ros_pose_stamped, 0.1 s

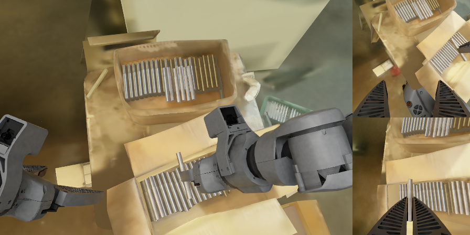R 453 -66 881, 7 37 -93, 18 -92 -35, 10. L 450 160 936, 11 -24 -96, -46 -87 17, 119. Base. Camera 375 -14 1508, 31 -6 -95, -10 -99 3
right_pose: {position: {x: 0.4527, y: -0.0665, z: 0.8808}, orientation: {x: -0.978, y: -0.082, z: -0.050, w: 0.185}}
right_gripper: {position: 0.0099}
left_pose: {position: {x: 0.4501, y: 0.1600, z: 0.9359}, orientation: {x: 0.964, y: -0.231, z: 0.080, w: 0.107}}
left_gripper: {position: 0.1189}
base: {forward: 0.0000, left: 0.0000, turn_left: 0.000}

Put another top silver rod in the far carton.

right_pose: {position: {x: 0.5046, y: -0.0839, z: 0.8832}, orientation: {x: -0.983, y: -0.060, z: -0.075, w: 0.156}}
right_gripper: {position: 0.0037}
left_pose: {position: {x: 0.4502, y: 0.1601, z: 0.9357}, orientation: {x: 0.964, y: -0.231, z: 0.080, w: 0.107}}
base: {forward: -0.0002, left: -0.0001, turn_left: 0.000}
